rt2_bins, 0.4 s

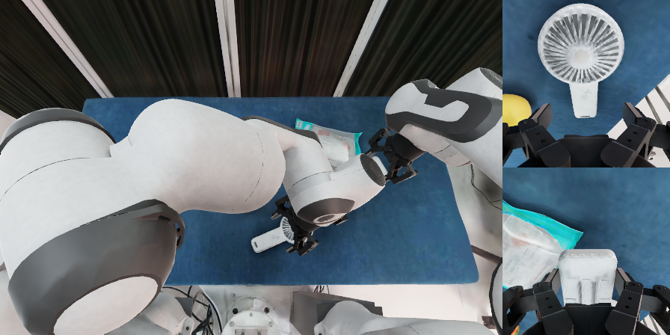R 406 -310 125, -14 29 -95, -91 -40 2, 63. L 232 -66 69, -24 43 -87, -91 -42 4, 85. Camera 112 7 857, 36 2 -93, 4 -100 -1

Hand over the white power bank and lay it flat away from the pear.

0 119 173 132 127 129 123 186 137 140 150 98 117 123 0
